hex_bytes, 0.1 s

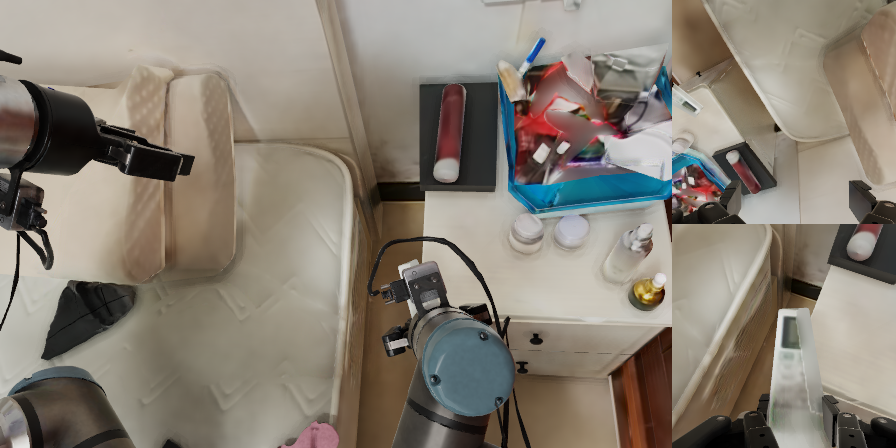R -8 747 231, -11 90 41, 97 0 25, 45. L -285 446 351, 27 87 41, -86 2 51, 87. Camera 1356, -17 87 47, 98 19 0

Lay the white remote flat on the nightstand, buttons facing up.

88688D8A47CC7F8876F0E80080080080080080000B
